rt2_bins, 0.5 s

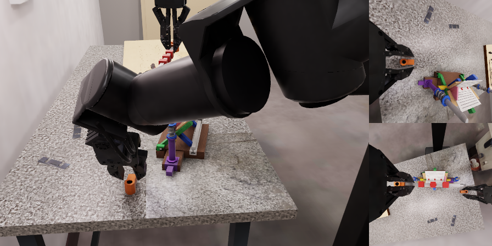R 435 -94 268, 0 0 -100, 100 4 0, 10. L 475 211 41, 8 -50 -86, -99 -16 0, 33. Camera 242 755 499, 16 -86 -48, -98 -18 0

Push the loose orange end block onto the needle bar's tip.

0 128 128 128 128 128 128 255 129 122 117 128 128 128 175
